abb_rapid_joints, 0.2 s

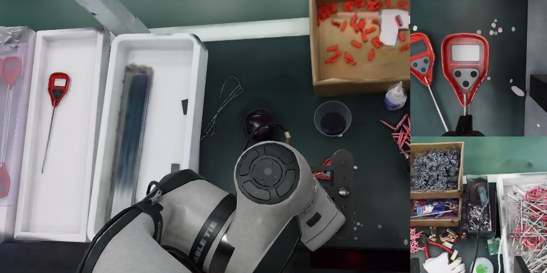R joints -2 -64 -10 -162 -6 128 -5, 353 -369 404, 49 0 -87, -3 -100 -2, 89. L joints -28 0 1 -160 1 160 62, 338 132 73, 0 0 -100, -100 1 0, 2. Camera 261 51 985, 20 25 -95, 4 -97 -25
T_ROB_R: MoveAbsJ [-1.9,-63.6,-10.3,-162.2,-6.0,127.9,-5.3], vmax, fine, tool0;
T_ROB_R: g_MoveTo 89.2;
T_ROB_L: MoveAbsJ [-27.6,0.4,0.5,-159.8,0.7,160.0,62.2], vmax, fine, tool0;
T_ROB_L: g_MoveTo 2.4;

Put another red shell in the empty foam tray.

T_ROB_L: MoveAbsJ [-27.6,0.5,0.5,-159.3,1.2,159.6,61.4], vmax, fine, tool0;
T_ROB_L: g_MoveTo 0.0;
